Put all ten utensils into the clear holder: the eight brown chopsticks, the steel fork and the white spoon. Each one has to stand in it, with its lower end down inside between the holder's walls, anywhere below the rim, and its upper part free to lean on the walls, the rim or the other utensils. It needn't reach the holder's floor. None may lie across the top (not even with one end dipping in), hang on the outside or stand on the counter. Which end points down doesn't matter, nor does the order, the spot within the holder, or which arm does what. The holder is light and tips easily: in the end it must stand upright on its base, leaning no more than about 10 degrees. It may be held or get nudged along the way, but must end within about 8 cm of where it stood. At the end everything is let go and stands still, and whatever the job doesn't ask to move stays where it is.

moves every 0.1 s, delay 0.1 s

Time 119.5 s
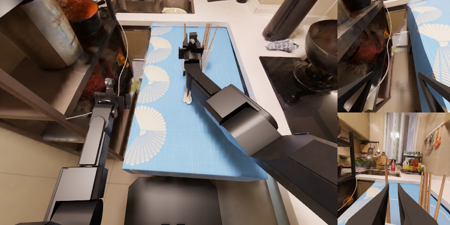C560 R523585400497471596600493501019e562582290 L439629351491552585599514502099e434606232

hold
R498498484
R496496468
R493496452495499503500
R494496449489499505500
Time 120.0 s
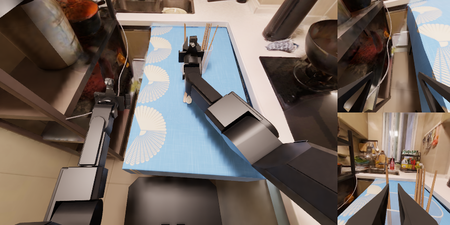C560 R524587393500476597600494498019e564586285 L439629351491552585599514502099e434606232

R495495455482499508500
R497500464476500511500
R501506469474502511505
R503513471472502510505
R504523473471502509505
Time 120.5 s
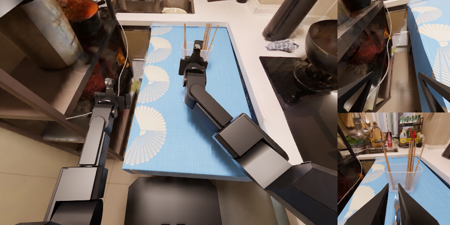C560 R525598373504530595599508493023e571594273 L439629351491552585599514502099e434606232

R507526476471502509500
R506529481470503509500
R507528486471503509500e499497507
R505524494473503509500e496493513
R507525499473505509500
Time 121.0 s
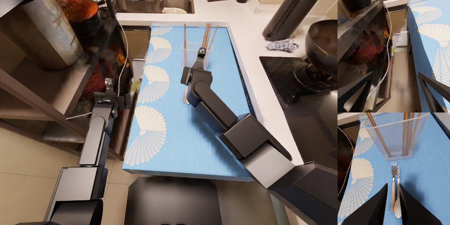C560 R527614362501573569597515483025e572594273 L439629351491552585599514502099e434606232

R502526503484503504500
R501527505494501501500
R500521501
R501512498
R500503500
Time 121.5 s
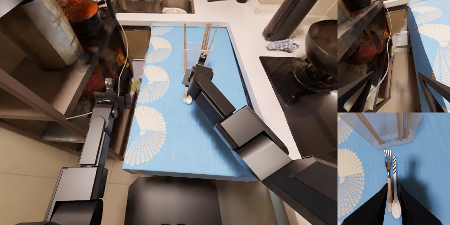C560 R528624362499585552596516477025e570592276 L439629351491552585599514502099e434606232

hold
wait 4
R499506501500498500500
R499511501500496500500
R502516499
R504519498
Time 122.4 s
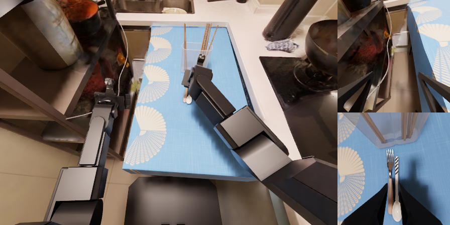C560 R527626363496585553597517481025e570592276 L439629351491552585599514502099e434606232

R504518498
R502515498
R500511499
R500510498
R501507498
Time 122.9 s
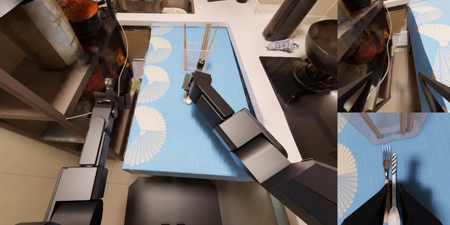C560 R528631363496585553597516480025e570593275 L439629351491552585599514502099e434606232

R501505498
R500503499
R500502499
R500502500500499500475
R500502500500499500475
